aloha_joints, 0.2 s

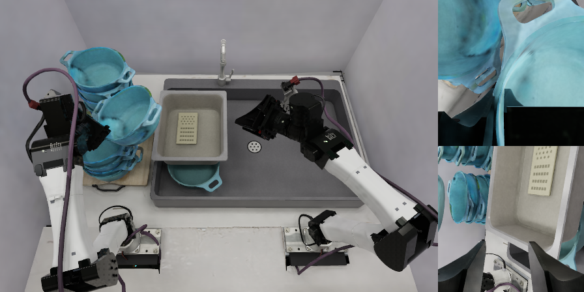R joints 30 63 57 -17 -14 59, 267 -57 307, 63 67 -39, 12 -58 -81, 40. L joints 14 54 76 -63 3 -36, 236 335 316, 72 14 -68, 59 -65 49, 9. Camera -190 30 975, 50 -2 -87, -1 -100 2
[0.246, 0.945, 1.322, -1.097, 0.050, -0.629, 0.10, 0.530, 1.106, 0.999, -0.291, -0.244, 1.029, 0.44]

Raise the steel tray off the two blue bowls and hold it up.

[0.383, 0.918, 1.286, -1.050, 0.095, -0.442, 0.00, 0.549, 1.215, 1.094, -0.427, -0.129, 0.964, 0.45]
